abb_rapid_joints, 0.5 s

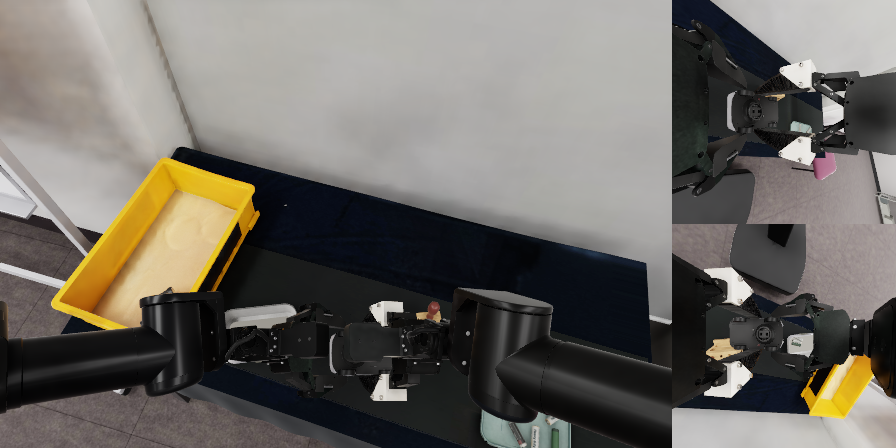R joints -84 -22 121 -93 -42 26 21, 451 56 181, 11 39 -91, 93 30 24, 73. L joints -42 52 -86 -95 32 11 -10, 440 80 204, 37 -63 -68, -93 -31 -22, 82. Camera 179 20 1058, 51 17 -84, 31 -95 0
T_ROB_R: MoveAbsJ [-84.3,-21.6,121.3,-92.5,-41.9,26.5,21.3], vmax, fine, tool0;
T_ROB_R: g_MoveTo 73.0;
T_ROB_L: MoveAbsJ [-41.8,51.5,-86.1,-95.3,31.7,10.5,-9.9], vmax, fine, tool0;
T_ROB_L: g_MoveTo 82.4;

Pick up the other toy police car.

T_ROB_R: g_MoveTo 31.5;
T_ROB_L: MoveAbsJ [-41.4,49.6,-86.2,-93.2,31.4,10.1,-9.8], vmax, fine, tool0;
T_ROB_L: g_MoveTo 82.8;
